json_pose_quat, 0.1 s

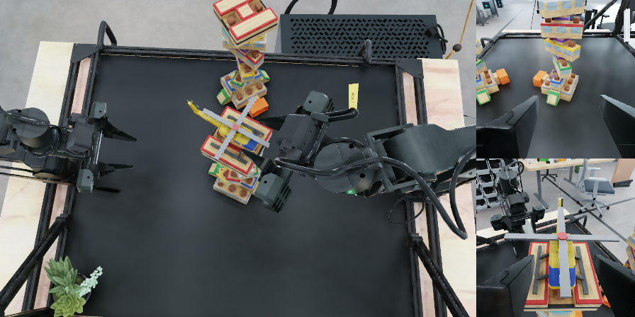R -22 -31 394, 41 81 -42, 90 -45 1, 55. L -1 235 200, -1 -94 -33, -100 1 1, 56. Camera -223 -13 959, 28 2 -96, 5 -100 0
{"right": {"position": [-0.022, -0.031, 0.394], "rotation": [0.281, -0.714, -0.445, -0.461], "gripper": 0.055}, "left": {"position": [-0.001, 0.235, 0.200], "rotation": [0.411, 0.576, -0.578, 0.405], "gripper": 0.056}}

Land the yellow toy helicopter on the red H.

{"right": {"position": [-0.026, -0.039, 0.406], "rotation": [0.281, -0.716, -0.444, -0.459]}, "left": {"rotation": [0.411, 0.576, -0.579, 0.405], "gripper": 0.057}}
